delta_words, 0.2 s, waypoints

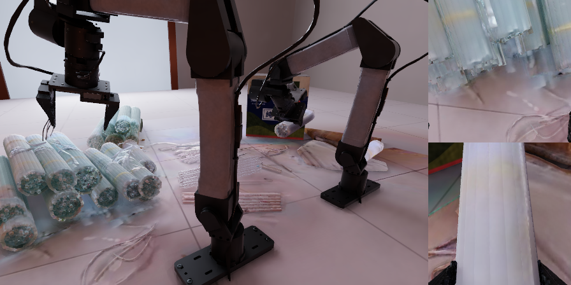R 290 241 887, 49 66 57, 76 -1 -65, 49. L -281 142 512, -27 95 14, 90 20 39, 93. Camera 383, 0 34 94, 100 0 0

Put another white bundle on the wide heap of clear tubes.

R right 73 down 1 near 35 cw 6 tipright 2 close 42 L left 1 down 1 away 1 tipaway 0 open 1
